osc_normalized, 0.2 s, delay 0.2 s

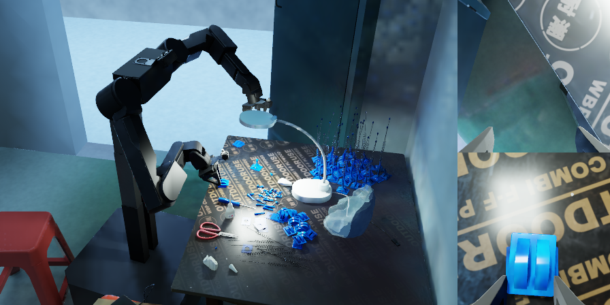R 309 -40 21, 50 18 -84, 35 -94 0, 33. L 338 385 73, 25 -11 -96, -42 -91 0, 59. Camera 880 -1461 1204, -29 77 -56, 94 35 0

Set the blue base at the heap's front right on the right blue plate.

[0.000, 0.000, 0.000, 0.000, 0.000, 0.000, -0.17, 0.000, 0.000, 0.000, 0.000, 0.000, 0.000, -0.20]
